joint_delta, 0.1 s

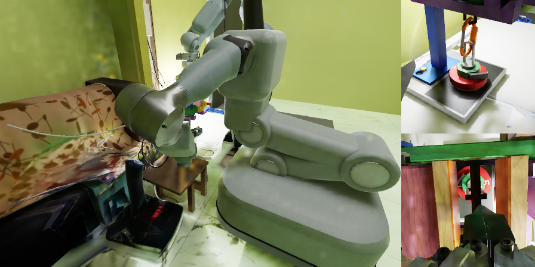R joints 84 75 -121 119 98 -26 -26, 352 -65 238, 3 14 -99, 100 -5 3, 0. L joints 49 -13 50 -119 -33 -35 -4, 272 57 143, 50 -86 -14, -86 -51 3, 101. Camera -223 800 567, 44 -77 -46, -87 -49 -1

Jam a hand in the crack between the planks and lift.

R480505497502501507520500 L500500500500500500500501
